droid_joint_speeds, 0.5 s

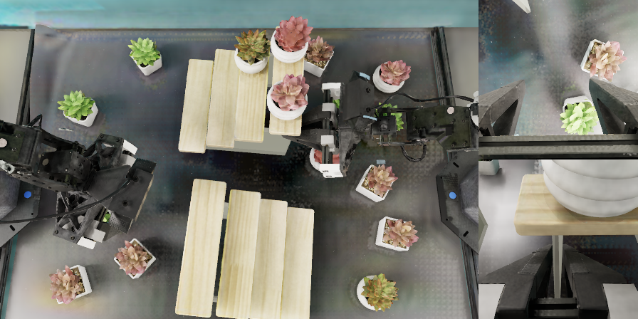R joints -21 0 59 -26 -39 14, 97 -77 125, 7 92 -38, 100 -7 1, 7. L joints -6 -23 44 -6 48 16, -44 178 163, -12 -35 -93, -95 32 0, 60. Camera -166 21 811, 29 -2 -96, 1 -100 2

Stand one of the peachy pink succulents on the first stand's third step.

[0.00, 0.00, 0.00, 0.00, 0.00, 0.00, 1.00, -0.39, -0.06, 0.19, 0.14, -0.16, -0.37, 0.00]
